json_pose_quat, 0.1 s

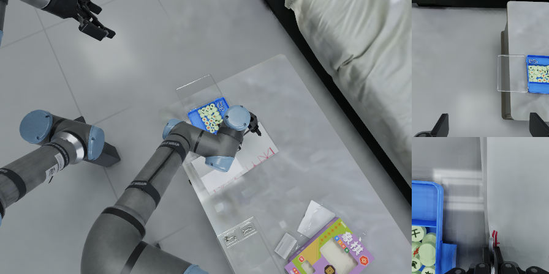R 575 -10 24, -1 0 -100, 5 -100 0, 9. L 370 371 423, 48 1 -88, 3 -100 1, 88. Camera 393 -162 984, 11 21 -97, 88 -47 0
{"right": {"position": [0.575, -0.010, 0.024], "rotation": [0.002, -1.000, -0.023, 0.003], "gripper": 0.009}, "left": {"position": [0.370, 0.371, 0.423], "rotation": [0.001, -0.969, -0.014, -0.248], "gripper": 0.088}}

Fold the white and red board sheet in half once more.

{"right": {"position": [0.576, -0.009, 0.025], "gripper": 0.026}}
